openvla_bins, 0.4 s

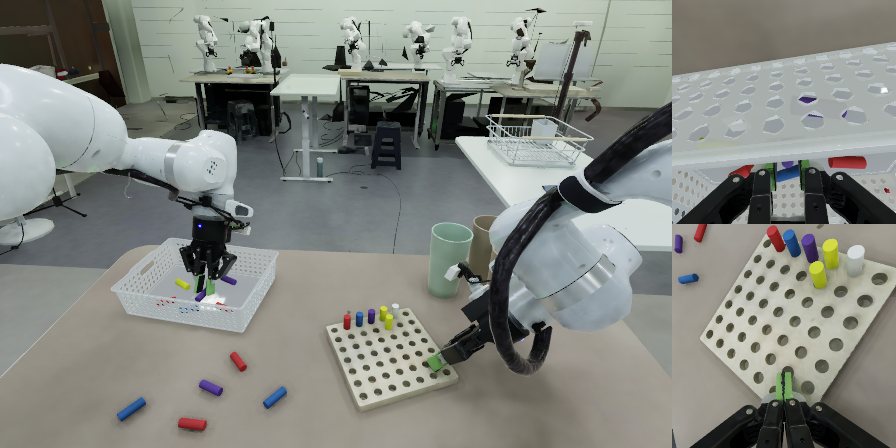R 176 243 676, -66 62 42, 52 -3 85, 0. L -297 145 869, -12 98 12, 95 15 -27, 24. Camera 565, 1 -88 -48

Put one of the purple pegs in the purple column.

128 128 128 128 128 128 1 128 128 128 129 128 128 1
